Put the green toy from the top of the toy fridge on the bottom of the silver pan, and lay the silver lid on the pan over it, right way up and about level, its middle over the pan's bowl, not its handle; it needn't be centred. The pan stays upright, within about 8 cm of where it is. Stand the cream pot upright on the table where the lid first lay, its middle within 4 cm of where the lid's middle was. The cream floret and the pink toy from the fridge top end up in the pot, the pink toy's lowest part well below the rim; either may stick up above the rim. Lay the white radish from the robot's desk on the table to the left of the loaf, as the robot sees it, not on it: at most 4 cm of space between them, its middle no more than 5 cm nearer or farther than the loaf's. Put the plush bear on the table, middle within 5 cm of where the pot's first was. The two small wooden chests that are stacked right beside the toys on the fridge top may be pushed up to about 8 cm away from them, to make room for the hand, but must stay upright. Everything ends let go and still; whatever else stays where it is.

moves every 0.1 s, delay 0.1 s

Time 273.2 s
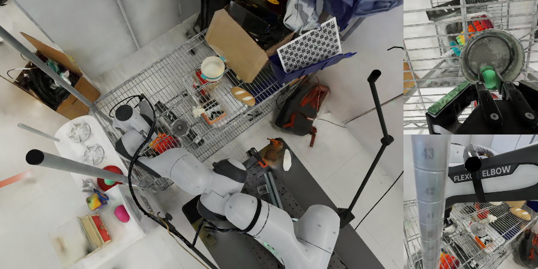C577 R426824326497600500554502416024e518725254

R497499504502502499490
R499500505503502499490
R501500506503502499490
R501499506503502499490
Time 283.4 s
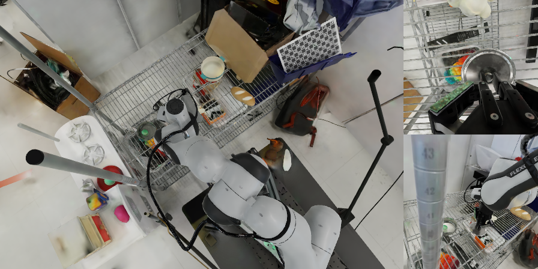C577 R473826336496600503551505414017e525689254

R501503499500500500484
R501503499
R501503499
R501503499
R501503499
R501503499
R501503499
R501503499
R501503499
R501503499
R501503499
R501503499
R501503499
R501503499
R501503499
R501503499
R501503499
R501503499
R502481499
R502459500
R486449498
R472442495
R462452490
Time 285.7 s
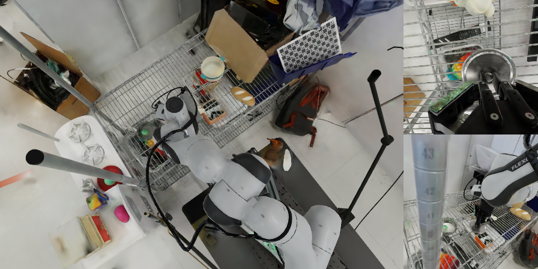C577 R471821337495600503551506414017e526688254

R458466488500501497490
R459480490500501496490
R460488494501502496490
R459493498501502496490
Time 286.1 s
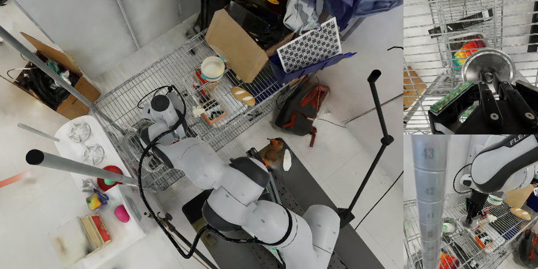C577 R456812332493600502552505415017e524687251

R460495500502502495490
R459494501502502495490
R460493501502502496490
R463492502502502496490
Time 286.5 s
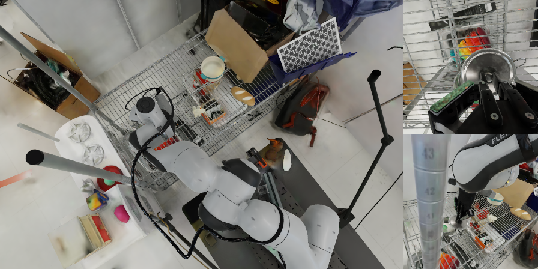C577 R444813330493600501552504415017e521695251

R472498504502502496490
R480502505503502496490
R487505506503502496490
R491504507503502496490
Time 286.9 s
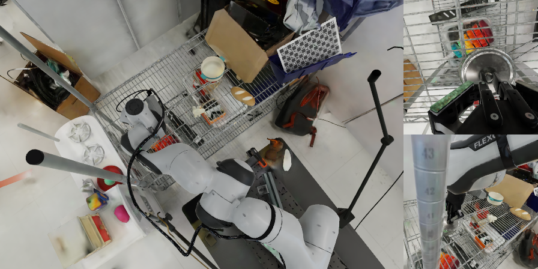C577 R435815329493600501552504415017e519704252

R493501507503502497490
R496495507502502497490
R498494507502502497490
R500495506502502497490
